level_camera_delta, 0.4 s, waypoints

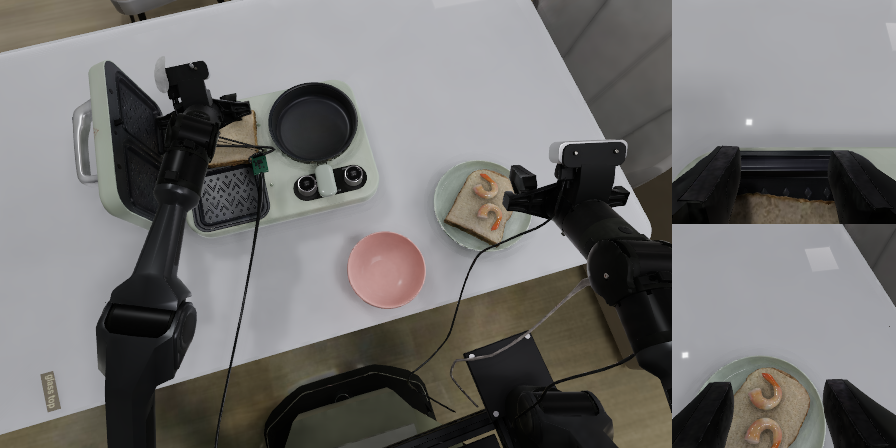R 291 566 258, -3 63 77, 100 0 5, 49. L -236 676 442, -16 70 69, 98 2 21, 49. Camera 763, -1 95 31, 100 1 0

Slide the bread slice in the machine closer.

R500500500500500500501 L501516500502500499501
